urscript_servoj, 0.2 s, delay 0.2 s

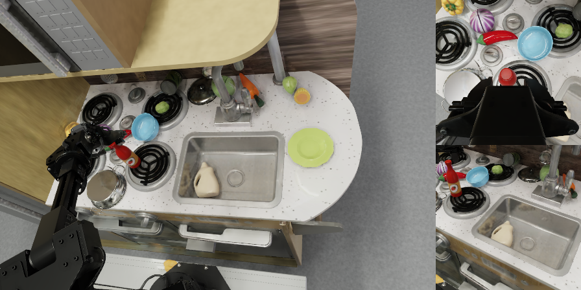R joints 34 -4 29 4 32 -1, 282 202 151, 42 31 -85, 57 -82 -2, 36. Camera 5 -251 702, 43 32 -84, 17 -95 -27
servoj([0.5898, -0.0612, 0.5066, 0.0767, 0.5580, -0.0249])
rq_move(69)

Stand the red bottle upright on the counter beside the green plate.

servoj([0.5978, -0.0477, 0.5122, 0.0713, 0.5440, -0.0339])
rq_move(70)
